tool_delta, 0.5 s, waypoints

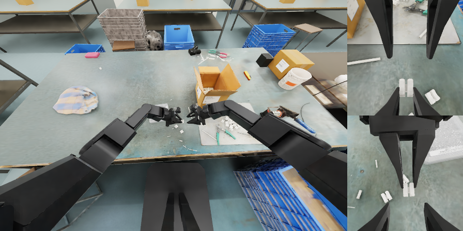R 93 534 282, -76 65 1, 3 1 100, 40. L 43 560 285, 82 57 0, 0 0 -100, 15. Base. Camera 637, 0 86 50, 100 0 0

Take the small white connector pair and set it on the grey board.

R510500508502501497502 L498500499500499500485 B500500500
